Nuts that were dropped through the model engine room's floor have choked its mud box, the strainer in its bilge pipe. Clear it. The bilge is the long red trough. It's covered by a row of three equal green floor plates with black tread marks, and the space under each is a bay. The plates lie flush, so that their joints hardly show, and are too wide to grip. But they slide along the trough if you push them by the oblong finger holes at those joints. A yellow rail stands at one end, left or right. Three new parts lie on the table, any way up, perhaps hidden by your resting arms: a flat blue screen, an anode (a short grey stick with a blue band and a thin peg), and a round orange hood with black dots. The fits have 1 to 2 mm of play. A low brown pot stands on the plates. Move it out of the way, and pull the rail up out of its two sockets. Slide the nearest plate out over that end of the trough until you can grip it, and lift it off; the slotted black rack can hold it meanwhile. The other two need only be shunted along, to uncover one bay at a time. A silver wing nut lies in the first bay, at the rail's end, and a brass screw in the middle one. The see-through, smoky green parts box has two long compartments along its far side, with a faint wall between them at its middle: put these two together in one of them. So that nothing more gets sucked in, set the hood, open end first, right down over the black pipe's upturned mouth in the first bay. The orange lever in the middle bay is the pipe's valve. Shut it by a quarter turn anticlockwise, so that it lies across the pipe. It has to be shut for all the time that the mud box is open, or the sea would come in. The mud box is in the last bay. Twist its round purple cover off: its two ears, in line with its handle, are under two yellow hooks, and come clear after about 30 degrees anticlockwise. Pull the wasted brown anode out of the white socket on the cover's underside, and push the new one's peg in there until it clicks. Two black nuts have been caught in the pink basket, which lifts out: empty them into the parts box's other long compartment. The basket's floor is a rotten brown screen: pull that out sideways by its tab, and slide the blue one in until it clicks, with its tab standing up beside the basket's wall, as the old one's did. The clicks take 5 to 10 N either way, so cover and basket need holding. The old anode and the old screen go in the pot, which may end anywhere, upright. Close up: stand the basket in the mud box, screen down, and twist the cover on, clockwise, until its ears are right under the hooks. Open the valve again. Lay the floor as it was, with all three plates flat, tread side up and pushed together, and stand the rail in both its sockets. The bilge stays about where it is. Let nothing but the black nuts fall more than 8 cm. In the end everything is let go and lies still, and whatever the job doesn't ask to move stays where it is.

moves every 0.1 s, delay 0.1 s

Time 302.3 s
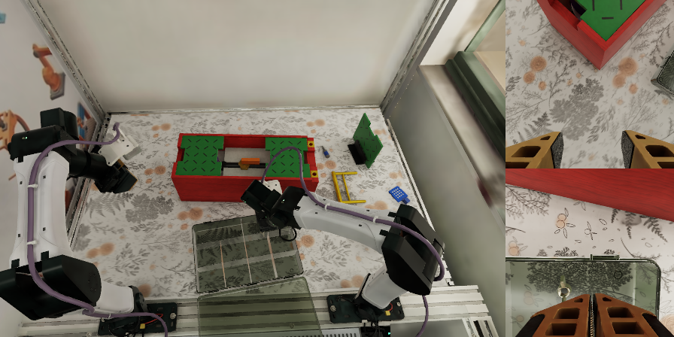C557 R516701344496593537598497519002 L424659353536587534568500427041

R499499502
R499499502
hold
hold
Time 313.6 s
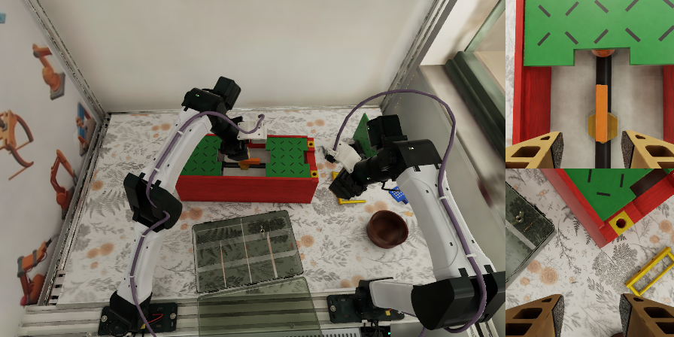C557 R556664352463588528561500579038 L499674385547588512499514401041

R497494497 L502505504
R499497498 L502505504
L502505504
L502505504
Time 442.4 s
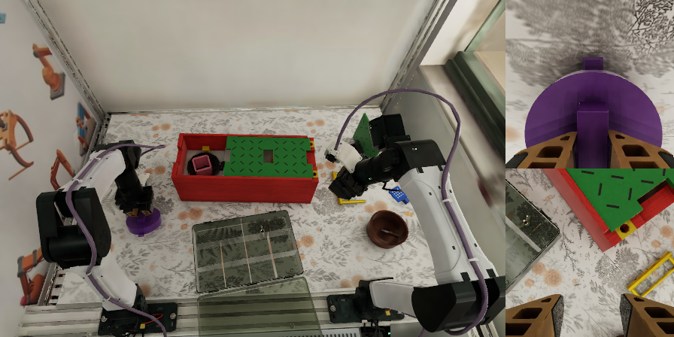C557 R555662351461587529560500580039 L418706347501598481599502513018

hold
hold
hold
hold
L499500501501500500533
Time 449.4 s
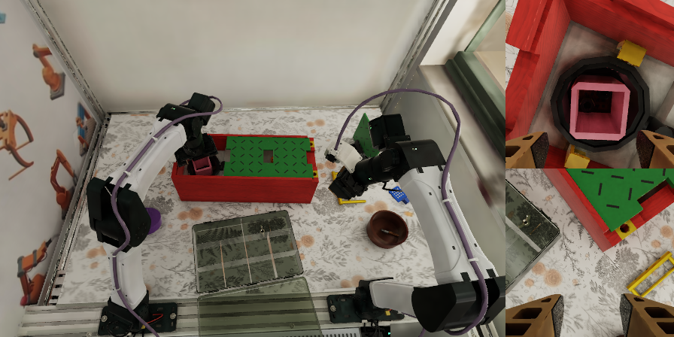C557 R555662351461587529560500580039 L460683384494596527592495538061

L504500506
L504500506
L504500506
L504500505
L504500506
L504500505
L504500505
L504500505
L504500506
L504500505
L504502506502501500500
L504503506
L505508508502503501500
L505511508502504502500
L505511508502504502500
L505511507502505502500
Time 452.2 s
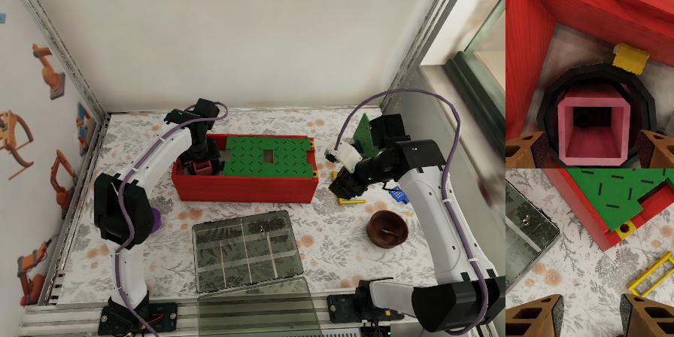C557 R555662351461587529560500580039 L461689386492596528594498534061

L503500505502503500500
L503500504502502500500
L503500504502502500500
L503500504502502500500
L503500504502502500500
L503500504502502500500
L503500504
L502500502
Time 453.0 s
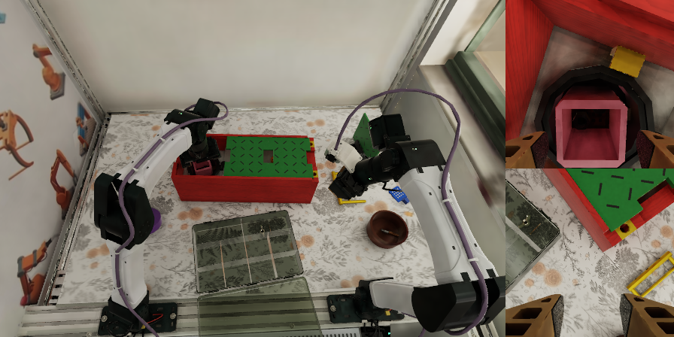C557 R555662351461587529560500580039 L462689387492595529594497533061

hold
hold
hold
L500503501
L500504500499501501500
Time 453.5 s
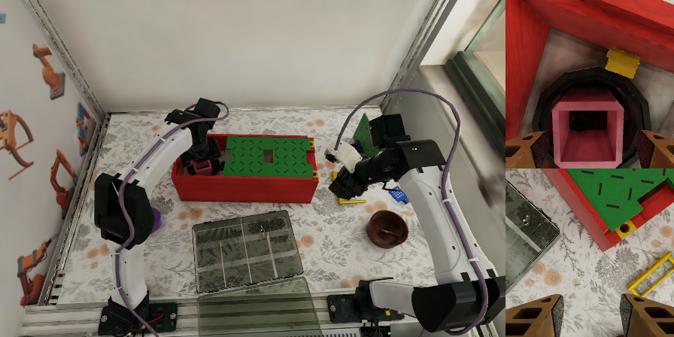C557 R555662351461587529560500580039 L462689387493595530595497532061

L500507500
L500510500498500502500
L500510500497500501500
L500511501497500501500
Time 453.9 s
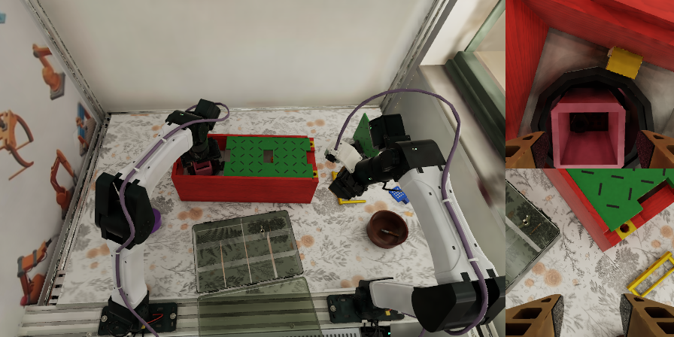C557 R555662351461587529560500580039 L462691387492596528595499532061

L500510501497500501500
L500508501
L500507501
L500505501498500501500
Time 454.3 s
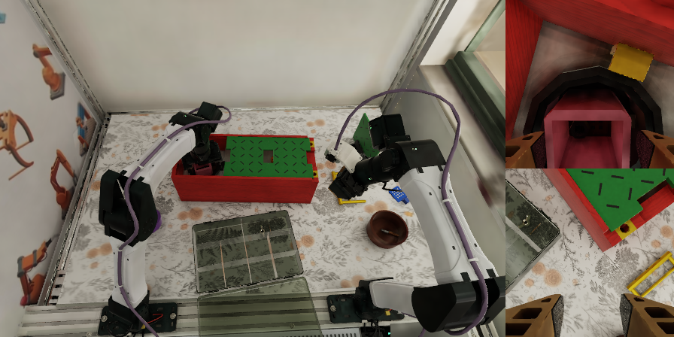C557 R555662351461587529560500580039 L462694387491596526595501532061

L500504501
L499504500
hold
L499497500
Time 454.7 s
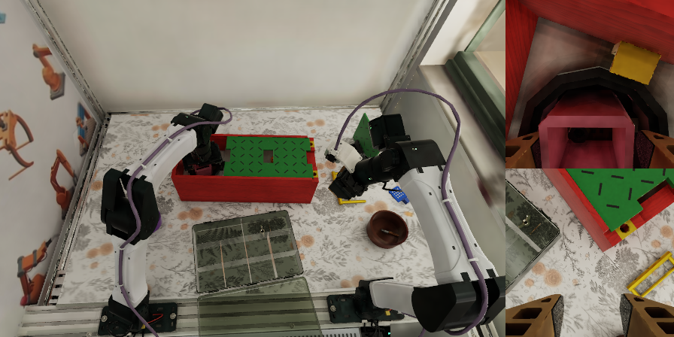C557 R555662351461587529560500580039 L462696387490596525595502532061

L499497500
L500497500
L500497500
L499497500
L500497500
L499497500
L499497500
L499497500
L500497500
L499497500
L499497500
L499497500
L500497500
L500497500500500500460
L500497501500500500460
L502497501500500498460
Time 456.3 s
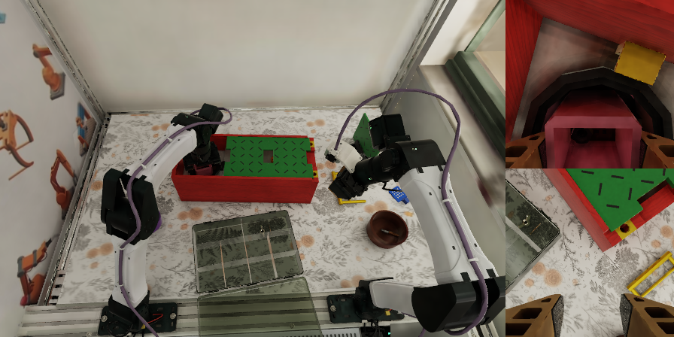C557 R555662351461587529560500580039 L461696387489596525595503532054

L502497501500500498460
L502497501500500498460
L502497501
L502497501
L502498501
L502497501
L502498501
L502498501
L502498501
L502498501
L502498501
L502498501
L502498501
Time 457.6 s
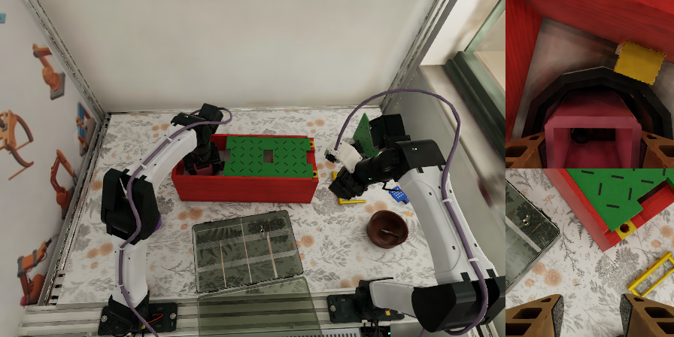C557 R555662351461587529560500580039 L461696387489596525595503532054

L502498501
L502498501
L502498501
L502499501
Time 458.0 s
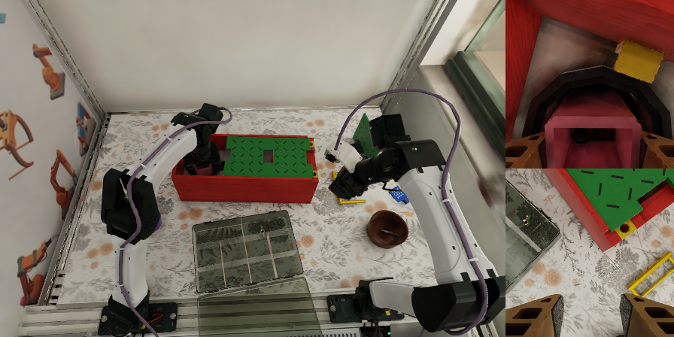C557 R555662351461587529560500580039 L461695386489596524595503532054

L501499502
L501495502
L501492502
L502483501
L501475501
L501467502
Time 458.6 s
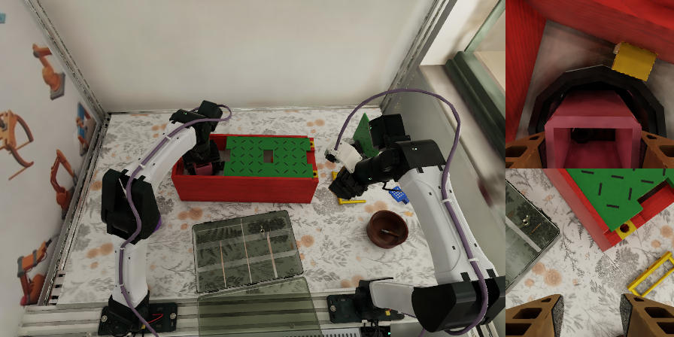C557 R555662351461587529560500580039 L461691387489597524595503531054

L501463501
L501465501
L501469499
L496482493497499503490
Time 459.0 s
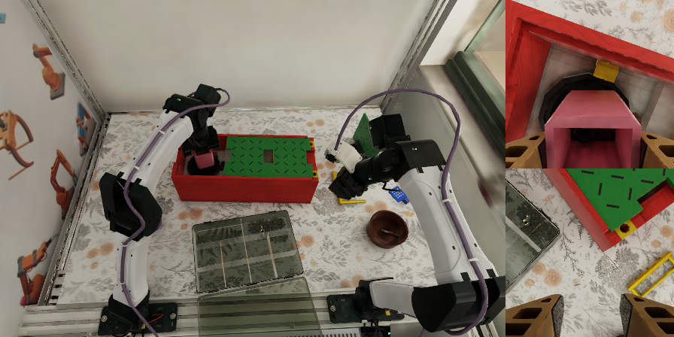C557 R555662351461587529560500580039 L463678390494595530595497531054

L493493488494499505490
L493503487493499505490
L494506489494499505490
L495505491496499504490
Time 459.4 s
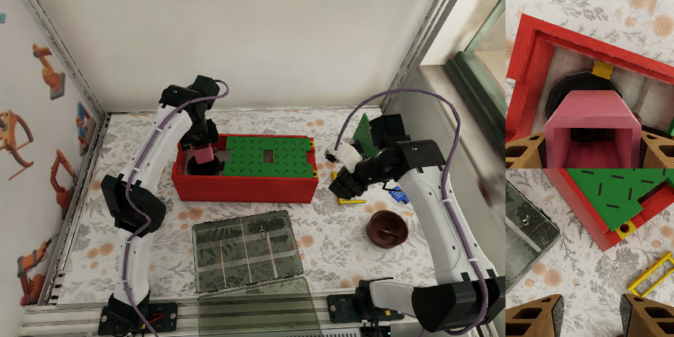C557 R555662351461587529560500580039 L463674389493596528595498531054

L496504494497499503490
L496503495498499503490
L497503495498499503490
L497503496498499503490
L497503496498499503490
L497503496499499503490
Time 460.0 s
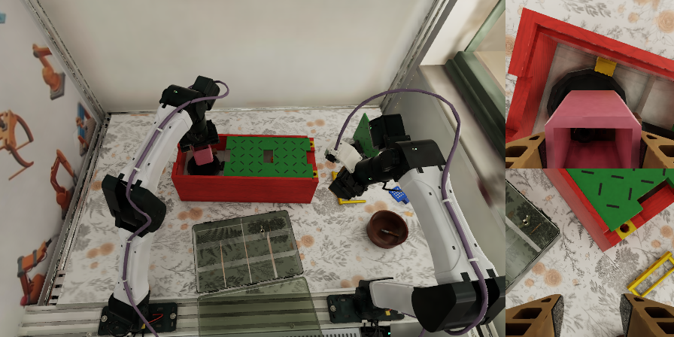C557 R555662351461587529560500580039 L463674389493596527595498531054

L496504496498499503490
L496504495498499503490
L496504494498499503490
L496504495498499503490
L496505494498499503490
L496505494498499503490
L496500490498500502490
L496495486499502500490
L497484477500505497490
L498469470503508493490
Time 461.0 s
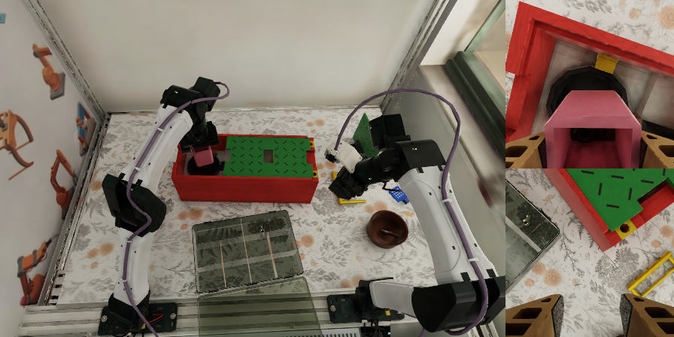C557 R555662351461587529560500580039 L463676387493597524595499530054

L500450462506512487490
L501442456507516484490
L502451453505517484490
L502466452502518485490
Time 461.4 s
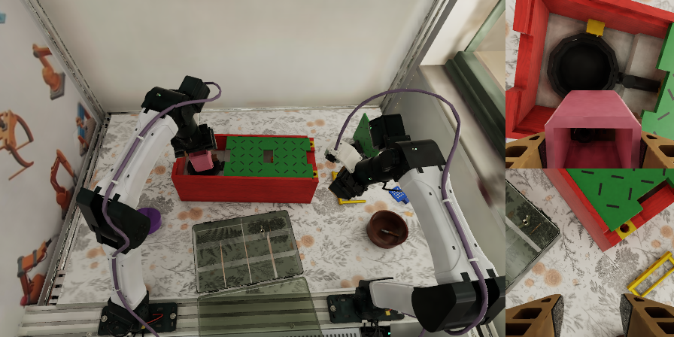C557 R555662351461587529560500580039 L464663376508596527597487518054

L501483465500514490490
L501495465498514490490
L502501461497515489490
L501501466498512491490
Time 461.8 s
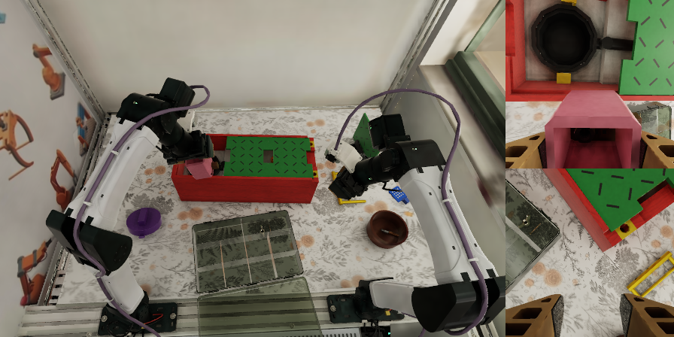C557 R555662351461587529560500580039 L465658364523595523597476504054

L502501469500512490490
L503507470500513489490
L502520466500513489490
L503524467501513488490
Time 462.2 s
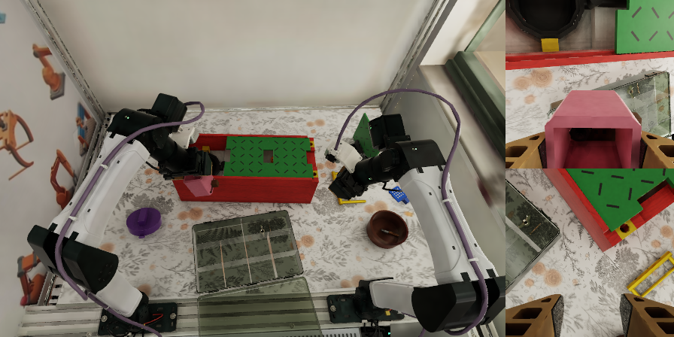C557 R555662351461587529560500580039 L466662353532594514595468494054

L505524471504512487490
L506522475507511486490
L507522481508510487490
L507520486508508488490
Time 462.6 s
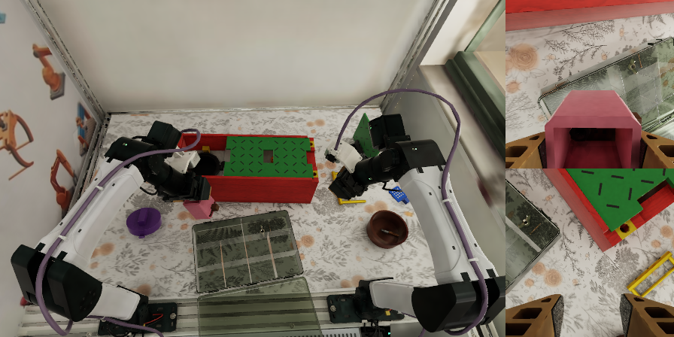C557 R555662351461587529560500580039 L466673342542591508590460485054

L506516491507506489490
L505510495506504491490
L504508497506503493490
L504507497505503494490
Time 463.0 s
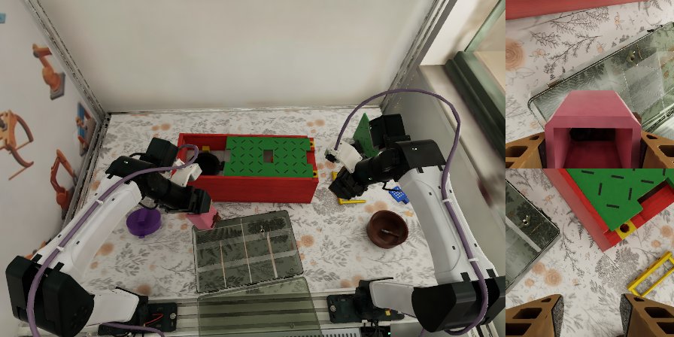C557 R555662351461587529560500580039 L467679339549587508586454479054

L502508496504502495490
L502508496504502496490
L501507496504501496490
L501506496504501496490
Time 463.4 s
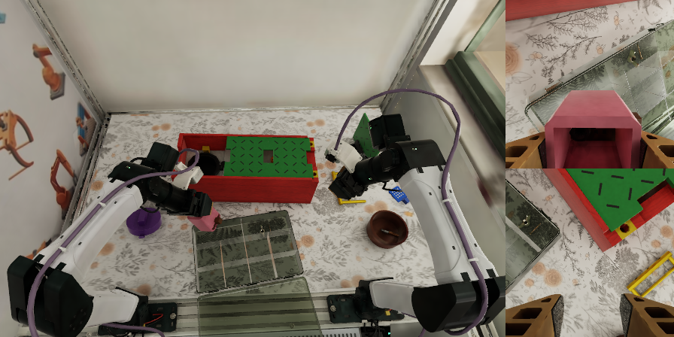C557 R555662351461587529560500580039 L467682339550586509585453477054

L501507496503501496490
L501506497503501496490
L501503497503501496490
L501501497502501497490
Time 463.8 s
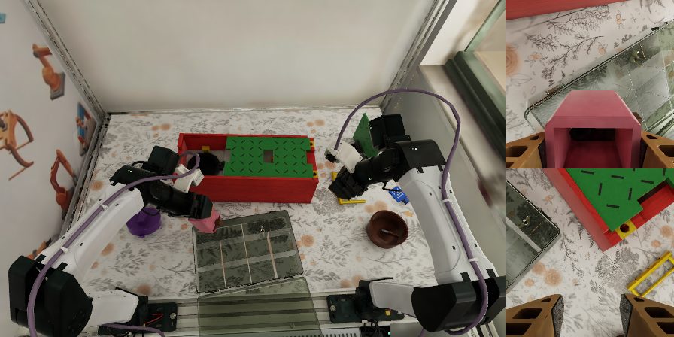C557 R555662351461587529560500580039 L468685339550586509585453476054

L501499496502500497490
L500500496502500497490
L500500496502500497490
L500500496502500497490
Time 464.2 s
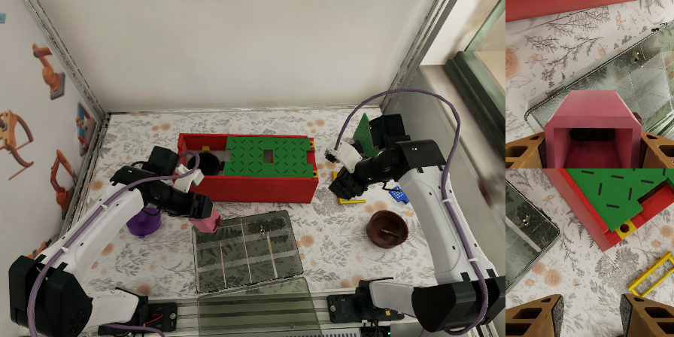C557 R555662351461587529560500580039 L468685339551586509585453476054

L500500495502500497490
L500500495501500497490
L500500495501500497490
L500500495501500497490
L500500495501500497490
L500500495
L500500495
L500499496
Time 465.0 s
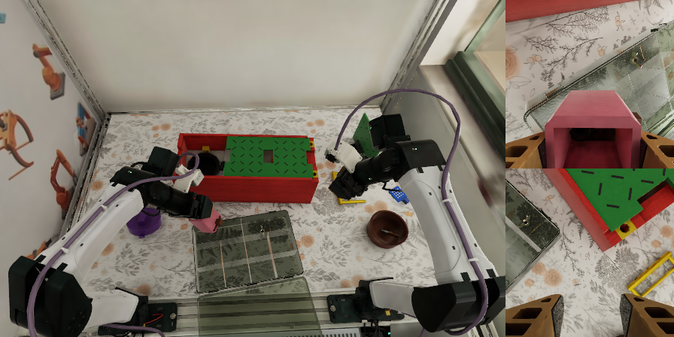C557 R555662351461587529560500580039 L468685338551585510584452476054

L500498498
hold
hold
hold
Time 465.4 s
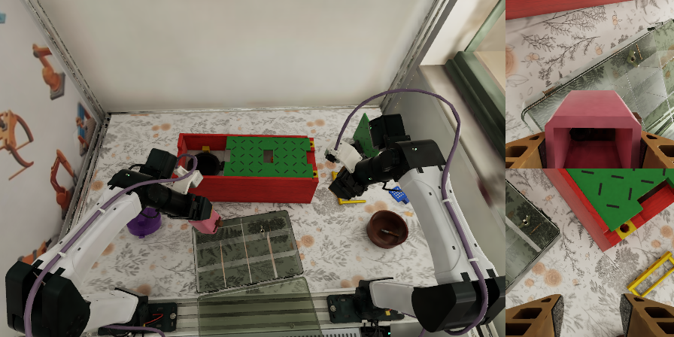C557 R555662351461587529560500580039 L468684338553584510584451476054

hold
R497501499500501500500
R494502499499503501500
R487504497499507504506
R480507495498510506506
R473507495499513508500
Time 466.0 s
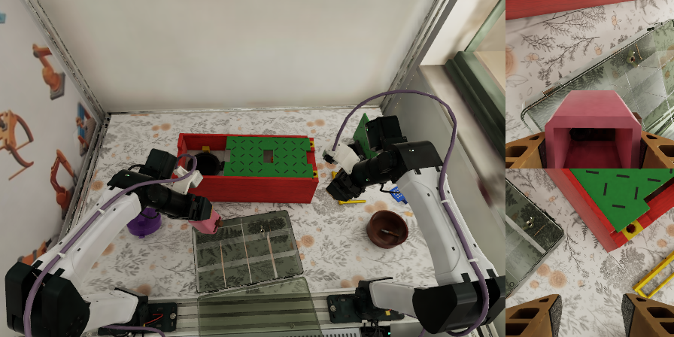C557 R552663350460588527562504579043 L468684338553584511584451476054

R469506497499517510500
R468506499499519512500
R468505502499521513500
R467505504498522514500
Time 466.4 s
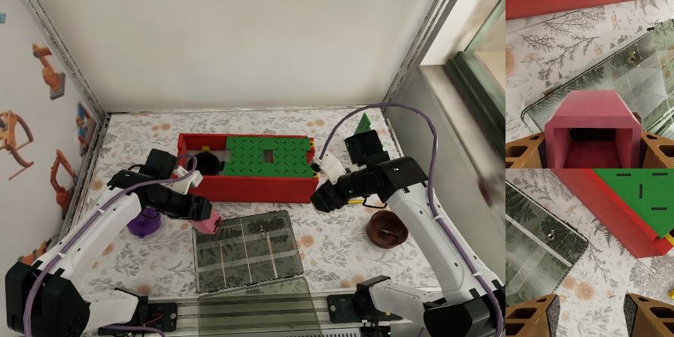C557 R543667344456586527569513571044 L468684338553584511583451475054

R465504504498522515500
R464504504497522517500
R464503504497522518500
R462501505496522520500
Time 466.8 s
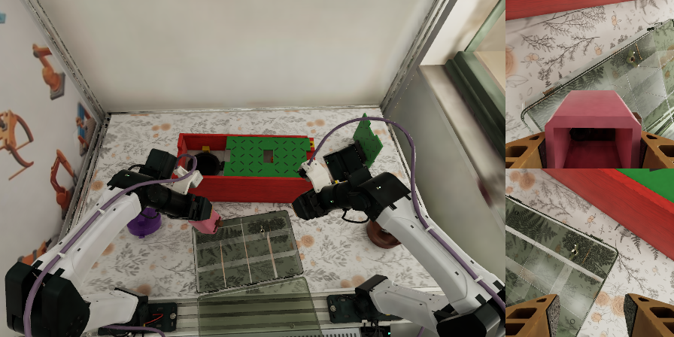C557 R531673340450582529578528556044 L468684338553584511583451475054

R461500505495522521500
R461499506495521521500
R462498506495520521500
R461497506494520522500
